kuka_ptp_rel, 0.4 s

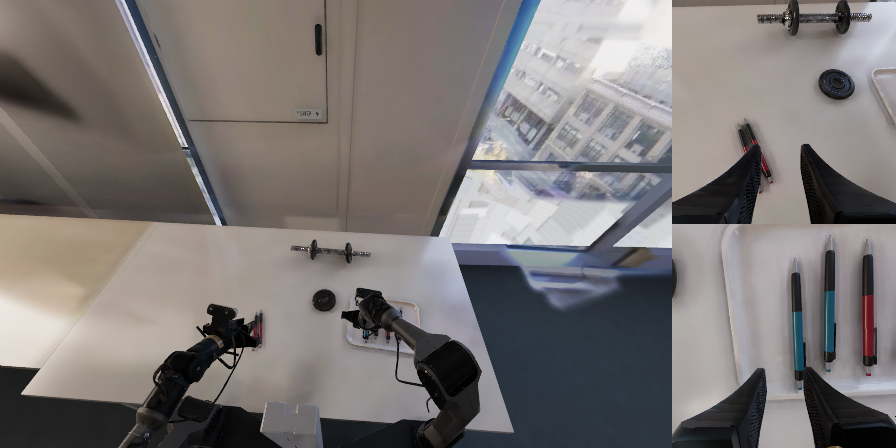R joints 34 99 -59 -5 45 45, 291 -125 76, 18 1 -98, -13 -99 -4, 29. L joints -10 39 -26 -14 34 8, 214 233 204, 71 -21 -67, -21 -97 8, 30. Camera -100 -42 952, 71 4 -71, 6 -100 1

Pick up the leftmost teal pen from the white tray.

R: PTP_REL {A1 -0.06, A2 0.09, A3 0.00, A4 0.18, A5 -0.17, A6 -0.22}
R: GRIP(30.0)
L: PTP_REL {A1 0.00, A2 0.00, A3 0.00, A4 -0.06, A5 0.00, A6 0.00}
L: GRIP(29.6)
